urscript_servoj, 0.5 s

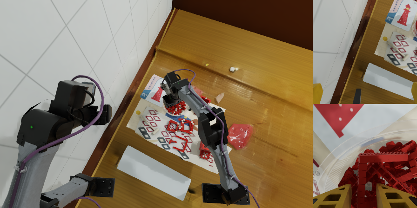R joints 28 152 125 -57 -8 -3, 455 -45 51, 4 17 -98, 52 -85 -12, 22. L joints -16 77 99 -84 -7 -15, 270 252 409, 48 -1 -88, 0 -100 1, 93. Camera 75 21 997, 36 1 -93, 5 -100 1
servoj([0.4869, 2.6462, 2.1860, -0.9948, -0.1325, -0.0488]) # right
rq_move(194) # right
servoj([-0.2802, 1.3430, 1.7239, -1.4716, -0.1264, -0.2585]) # left
rq_move(0) # left

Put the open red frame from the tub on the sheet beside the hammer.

servoj([0.4891, 2.6489, 2.1860, -0.9667, -0.1338, -0.0467]) # right
